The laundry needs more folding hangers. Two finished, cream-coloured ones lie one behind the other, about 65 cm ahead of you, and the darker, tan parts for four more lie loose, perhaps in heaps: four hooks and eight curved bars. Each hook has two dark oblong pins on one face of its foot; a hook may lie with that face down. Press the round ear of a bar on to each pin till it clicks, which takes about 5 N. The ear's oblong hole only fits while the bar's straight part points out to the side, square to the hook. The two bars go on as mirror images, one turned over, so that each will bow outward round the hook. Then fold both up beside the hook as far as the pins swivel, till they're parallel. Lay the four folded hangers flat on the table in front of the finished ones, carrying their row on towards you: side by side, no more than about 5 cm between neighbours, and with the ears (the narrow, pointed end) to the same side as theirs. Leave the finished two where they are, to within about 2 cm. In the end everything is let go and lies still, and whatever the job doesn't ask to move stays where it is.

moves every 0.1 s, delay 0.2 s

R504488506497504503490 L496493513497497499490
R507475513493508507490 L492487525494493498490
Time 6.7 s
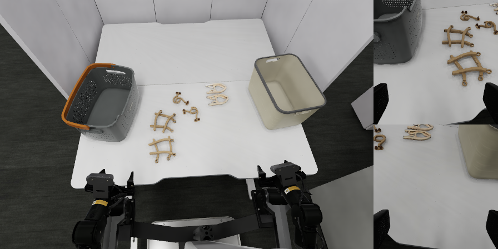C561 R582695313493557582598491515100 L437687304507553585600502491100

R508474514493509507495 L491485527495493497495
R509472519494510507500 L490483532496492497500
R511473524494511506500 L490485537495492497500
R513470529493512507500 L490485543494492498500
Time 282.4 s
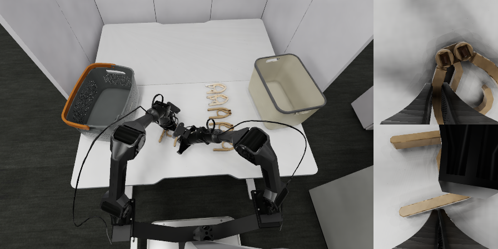C561 R488747362448581526547502588000 L474745381501599511579506439010

R501497498 L497501504
R506493496 L497499504
R507493495 L498497504
R506491496 L498496504
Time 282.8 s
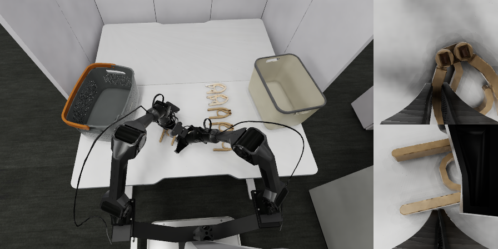C561 R487747362448581526548503587000 L473746381500599511581507442010

R505491497 L498496505
R505491496 L497496505
R505491496 L497497503
R505491496 L498498502
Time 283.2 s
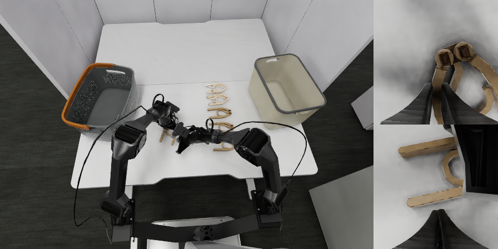C561 R488744361448581527548502588000 L473746382500599511582507443010

R505492496
R504493497
R503496497
R501498497
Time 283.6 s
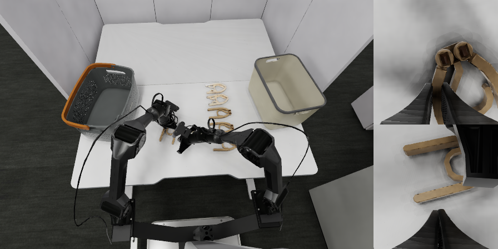C561 R490742360448581527548501588000 L473746383500599512582507443010

R501500497
R500500498
R500499498
hold
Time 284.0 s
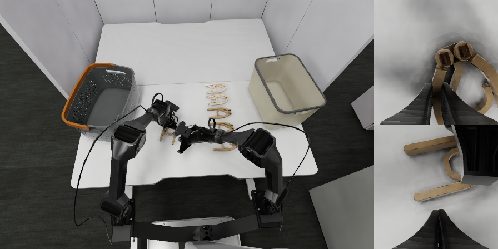C561 R490741360448581527548502588000 L473746383500599512582507443010

hold
hold
hold
hold
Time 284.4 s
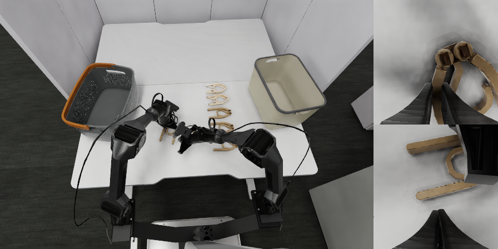C561 R490741360448581526547501588000 L473746383500599512582507443010

R509491508501503500500 L500500500500500500514
R517481517501506501500 L500500500500500500510
R519479519501506501500 L500500500500500500507
R523480522501507501500
